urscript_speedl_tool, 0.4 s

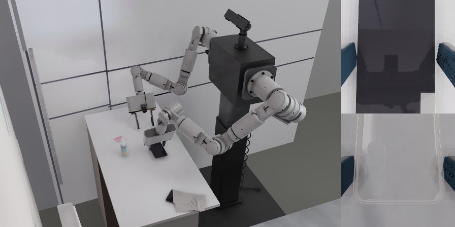R -144 1255 1713, 18 84 -52, -94 0 -34, 78. L -75 1247 1517, -14 89 43, 93 -4 37, 72. Camera 1275, 0 56 83, 100 0 0

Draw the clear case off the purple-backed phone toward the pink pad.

speedl(in_tool([-0.003, 0.001, 0.005, 0.00, 0.00, 0.00]), a=5) # right
rq_move(153) # right
speedl(in_tool([-0.003, 0.001, 0.025, -0.03, 0.00, -0.01]), a=5) # left
rq_move(89) # left
